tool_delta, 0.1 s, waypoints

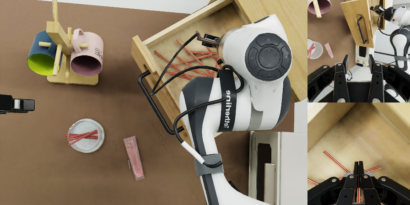R 243 757 225, 9 93 35, 97 0 -25, 3. L -193 612 49, 86 50 1, 50 -86 0, 45. Camera 1010, 9 99 10, 100 -9 0

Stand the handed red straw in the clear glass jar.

R507501458502494511497 L500500500501499500501
